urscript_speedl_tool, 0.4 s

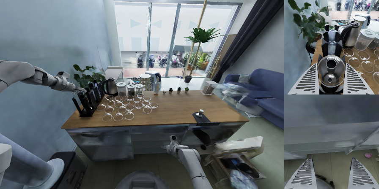R 261 850 381, 2 87 50, 100 0 -4, 119. L -561 389 637, -3 71 71, 100 0 5, 85. Base. Camera 657, 1 55 84, 100 -1 0

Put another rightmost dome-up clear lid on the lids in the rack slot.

speedl(in_tool([0.000, 0.000, 0.000, 0.00, 0.00, 0.00]), a=5) # right
rq_move(2) # right
speedl(in_tool([-0.014, -0.003, 0.012, 0.01, 0.00, 0.00]), a=5) # left
rq_move(74) # left
set_base([0.000, 0.000, 0.000])
